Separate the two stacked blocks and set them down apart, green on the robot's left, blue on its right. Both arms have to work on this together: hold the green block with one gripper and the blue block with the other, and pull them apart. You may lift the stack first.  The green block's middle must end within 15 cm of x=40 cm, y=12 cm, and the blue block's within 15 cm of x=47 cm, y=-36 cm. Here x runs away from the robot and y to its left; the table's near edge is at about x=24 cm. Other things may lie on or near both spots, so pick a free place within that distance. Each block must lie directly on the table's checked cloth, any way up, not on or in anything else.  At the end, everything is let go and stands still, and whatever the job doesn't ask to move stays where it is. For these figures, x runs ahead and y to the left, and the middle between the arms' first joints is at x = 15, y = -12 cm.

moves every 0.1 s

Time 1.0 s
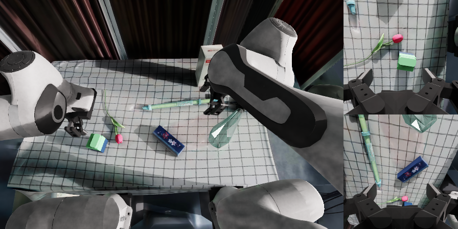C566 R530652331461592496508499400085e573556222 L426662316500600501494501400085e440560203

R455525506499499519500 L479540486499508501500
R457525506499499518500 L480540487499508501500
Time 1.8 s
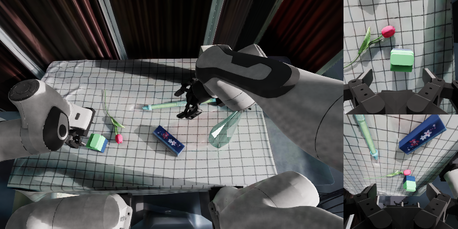C566 R507662332433574494508499400085e573552239 L420680311501600501483501401085e438557211

R480512507500499508500 L492523495498505502500
R482512508500499507500 L493522494498504501500
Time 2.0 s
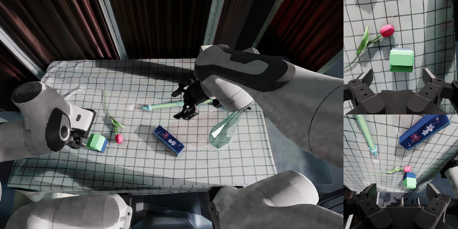C566 R504662333430571493508499400085e573552241 L419682311501600501482501402085e438556213

R484511508500499506500 L493520494498504501500
R486511508500499505500 L493518494498504501500
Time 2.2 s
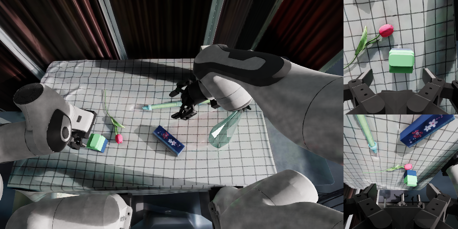C566 R502663333428569493508499400085e572552243 L419684311501600501481501402085e438555215

R487510507500499505500 L494516494499503501500
R488510506500499504500 L494515495499503501500
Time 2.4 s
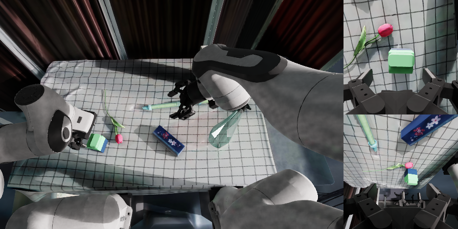C566 R501664333426567494508500400085e571552245 L419685311501600501480501402085e437555216

R488510505500499504500 L494515494499503501500
R489509505500499504500 L494515494499503501500
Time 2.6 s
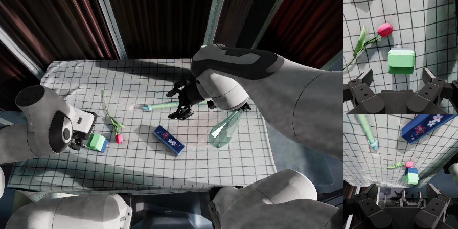C566 R499664334425566494508500400085e570552246 L418686311501600501480501402085e437554217

R492508504500499503500 L495513494498503501500
R495507504 L495511494498503501500
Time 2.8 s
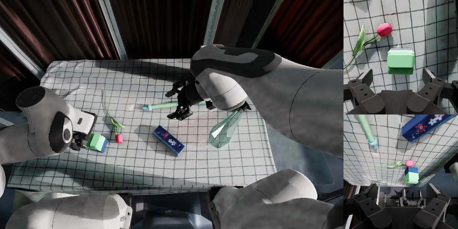C566 R499665334425566494508500400085e570551247 L418687311501600501479501402085e437554218

R496506504 L495509495499502501500
R496505504 L495508495
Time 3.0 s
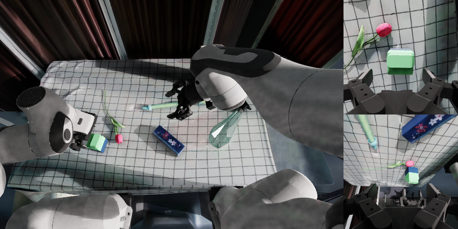C566 R498665334425566494508500400085e569551248 L418687311501600501479501402085e437554219

R496505503 L495507495
R497505502 L496507495499502502500
